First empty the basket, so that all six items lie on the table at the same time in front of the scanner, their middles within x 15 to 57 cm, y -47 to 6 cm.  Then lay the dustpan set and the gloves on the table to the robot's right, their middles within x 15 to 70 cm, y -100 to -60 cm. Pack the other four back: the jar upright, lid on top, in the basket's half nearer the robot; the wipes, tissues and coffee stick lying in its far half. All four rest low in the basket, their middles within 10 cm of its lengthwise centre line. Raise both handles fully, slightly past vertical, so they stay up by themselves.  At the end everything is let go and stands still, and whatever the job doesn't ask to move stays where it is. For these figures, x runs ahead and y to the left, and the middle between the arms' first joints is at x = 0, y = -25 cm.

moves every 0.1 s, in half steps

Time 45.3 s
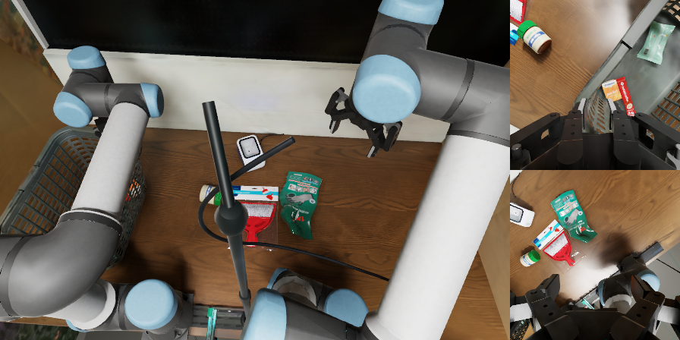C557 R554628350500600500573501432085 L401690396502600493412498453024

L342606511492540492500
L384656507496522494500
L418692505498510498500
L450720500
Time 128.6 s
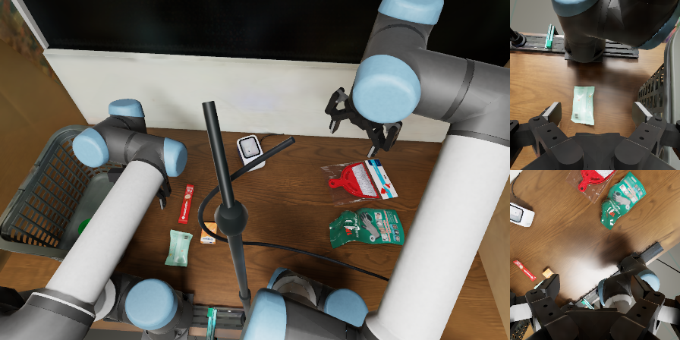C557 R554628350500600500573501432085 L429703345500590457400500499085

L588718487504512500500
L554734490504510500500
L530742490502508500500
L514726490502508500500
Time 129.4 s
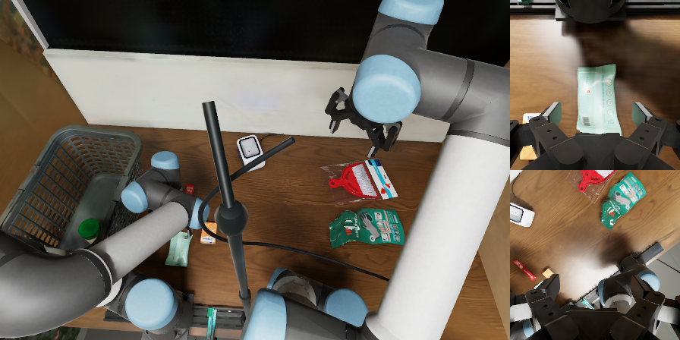C557 R554628350500600500573501432085 L438750344498592460400500505085

L498550492
L498528494
L498516494
L498510494
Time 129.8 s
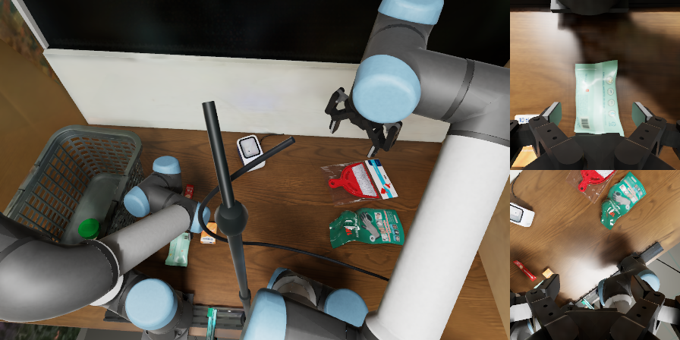C557 R554628350500600500573501432085 L438755344498592460400500505085

L500506494
L500504494
L500504496
hold
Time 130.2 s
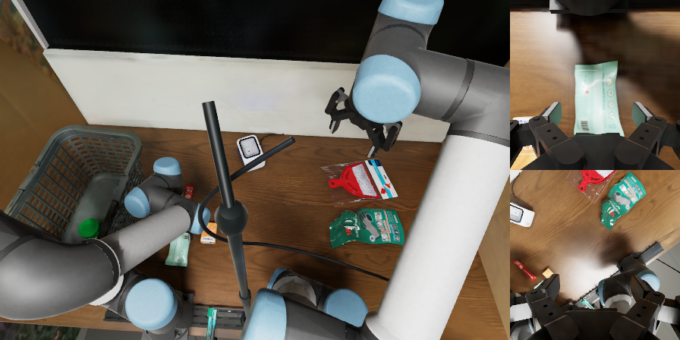C557 R554628350500600500573501432085 L438755344498591460400500505085

hold
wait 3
L500516502500498500500
L500532504500494500500
L500552504500494500500
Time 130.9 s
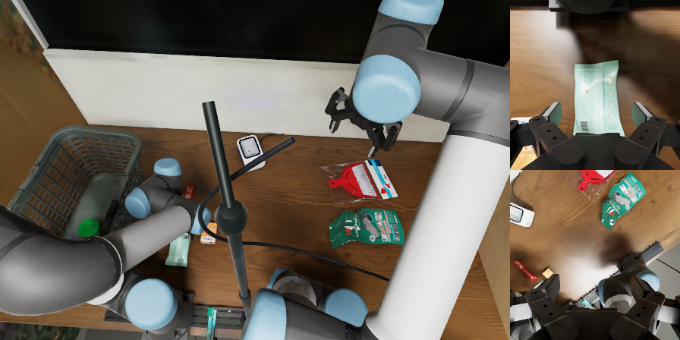C557 R554628350500600500573501432085 L438757344498591459400500505085

L500566504500492500500
L500568502
L500564500
L500546500
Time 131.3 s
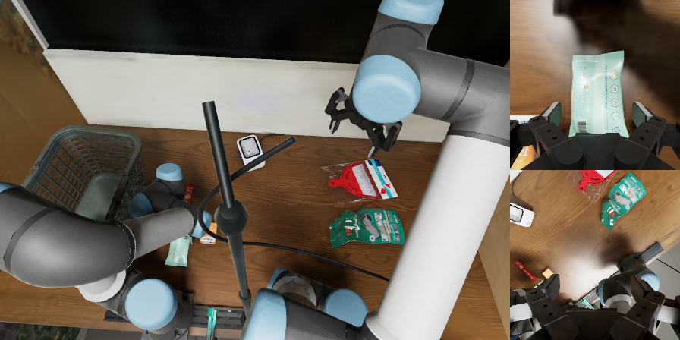C557 R554628350500600500573501432085 L438765344499591460400500502085

L500530500
L498516500
L498508500
L498504498500500500460
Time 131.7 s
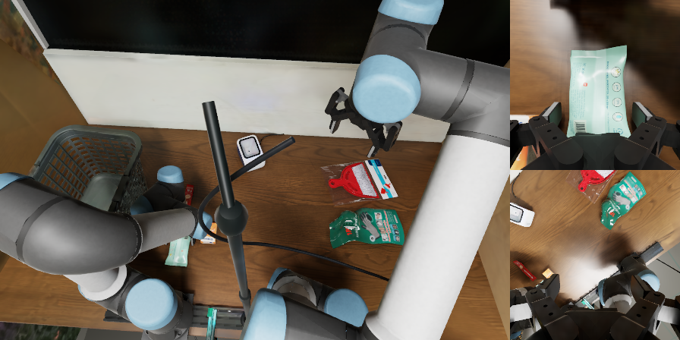C557 R554628350500600500573501432085 L438768344499591460400500502085

L500502498500500500460
L500500498500500500460
hold
L500498500500500500460
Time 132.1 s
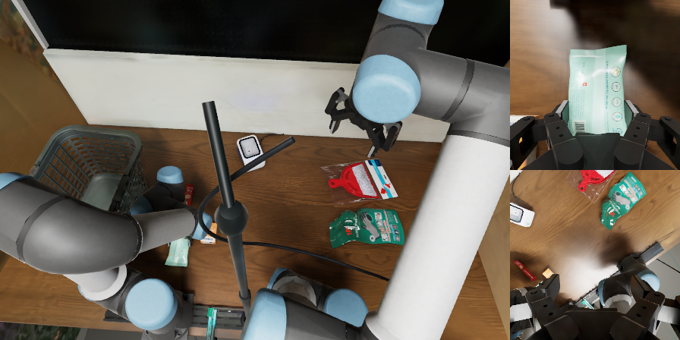C557 R554628350500600500573501432085 L438768344499591460400500502063

L500498500500500500460
L500498500500500500460
L500498500500500500460
hold
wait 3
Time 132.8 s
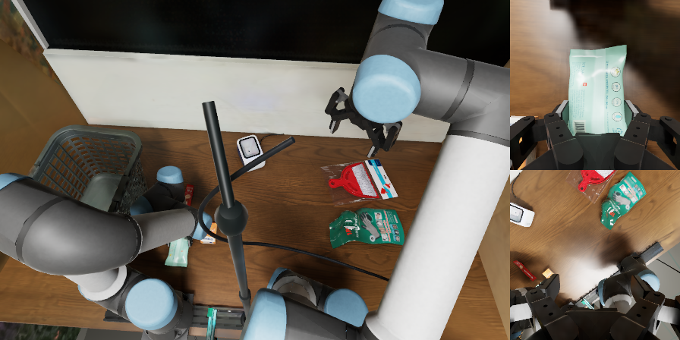C557 R554628350500600500573501432085 L438767344499591459400500502063

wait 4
L500480502
L500460502500496500490
L500406502500490500490
L500358502500486500490
L502312500500482500490
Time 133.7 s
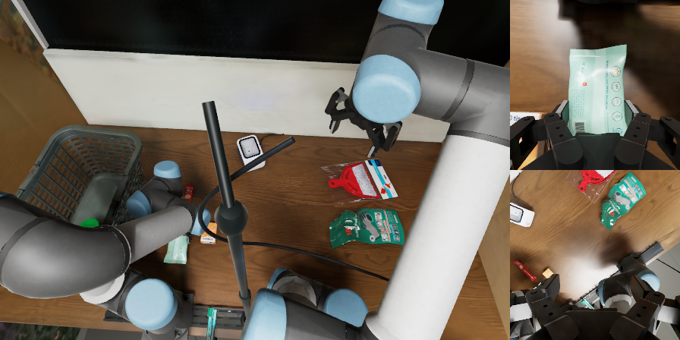C557 R554628350500600500573501432085 L438758344500591459400500499063

L500282498500478500490
L498262498500476500490
L496254498500476500490
L482252508500474500490
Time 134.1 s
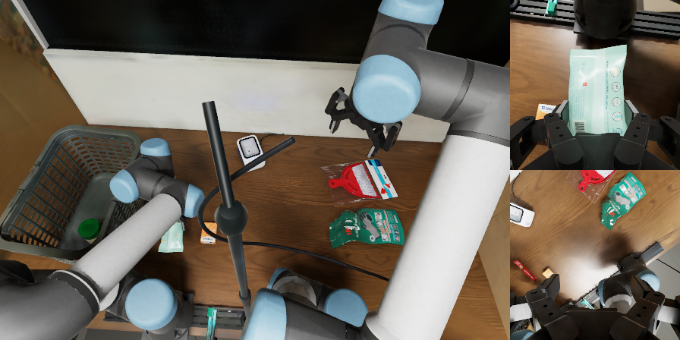C557 R554628350500600500573501432085 L438731345504591460401499490063

L468252516500474500490
L442268536500460500490
L418282555500448500490
L389310579500432500490
